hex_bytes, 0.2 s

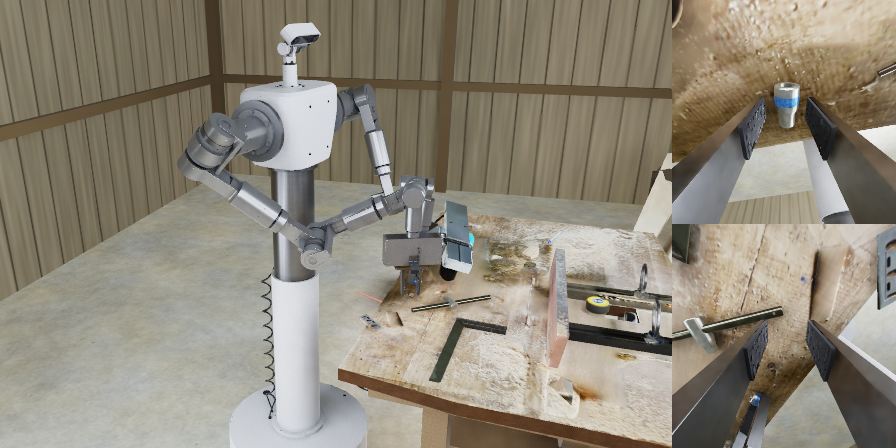R 219 804 1631, 0 100 0, -99 0 -11, 38. L 259 852 1825, -9 99 6, -57 -1 -82, 39. Base. Head 0 46. Camera 875, 0 34 94, 100 0 0

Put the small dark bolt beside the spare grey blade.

6CB7A281080080080099B77378F6C482080C7E294A800800800800800
